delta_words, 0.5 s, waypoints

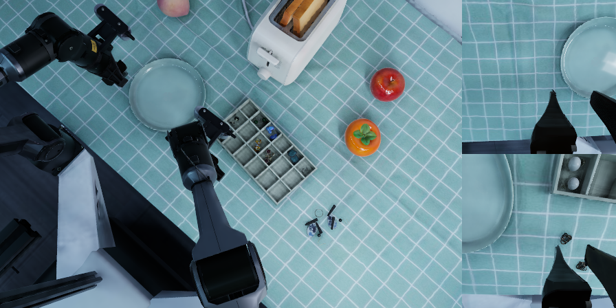R -80 982 167, 0 100 -2, 78 -1 -63, 35. L -258 908 364, 16 97 17, 72 0 -69, 49. Camera 1030, -1 98 19, 100 1 0

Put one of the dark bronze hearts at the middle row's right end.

R left 4 down 8 near 1 tipnear 1 open 1 L right 0 open 1
